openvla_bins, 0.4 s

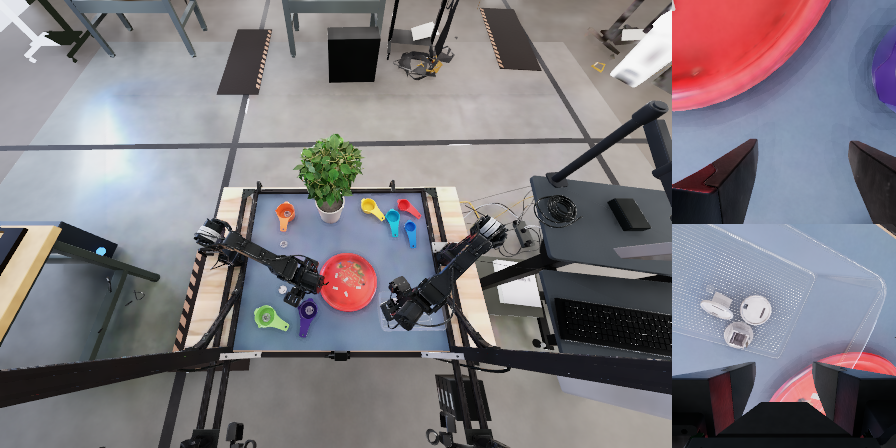R 222 303 879, -27 41 87, -88 26 -39, 44. L -119 251 960, 16 45 88, -43 83 -35, 48. Camera 1035, 0 -43 -90

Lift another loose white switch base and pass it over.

115 124 119 129 92 109 166 110 128 126 131 127 139 156
